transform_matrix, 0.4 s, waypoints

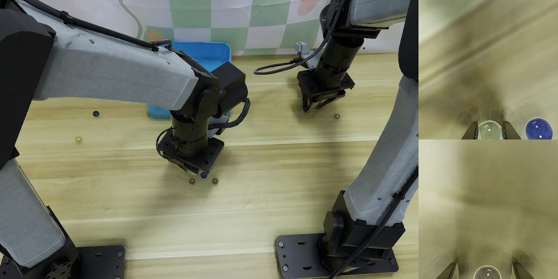R 327 -273 15, -1 1 -100, 21 -98 -1, 30. L 177 12 18, -1 1 -100, -51 -86 0, 13. Camera -87 6 548, 53 -5 -85, -6 -100 2
right matrix: 0.977 0.215 -0.007 0.327 0.215 -0.977 0.006 -0.273 -0.005 -0.007 -1.000 0.015; gripper: 0.030
left matrix: 0.862 -0.506 -0.009 0.177 -0.506 -0.862 0.006 0.012 -0.011 0.000 -1.000 0.018; gripper: 0.013

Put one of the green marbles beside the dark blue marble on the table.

right matrix: 0.975 0.220 -0.008 0.327 0.220 -0.975 0.006 -0.273 -0.006 -0.008 -1.000 0.014
left matrix: 0.865 -0.502 -0.013 0.177 -0.501 -0.865 0.012 0.012 -0.017 -0.003 -1.000 0.017; gripper: 0.011
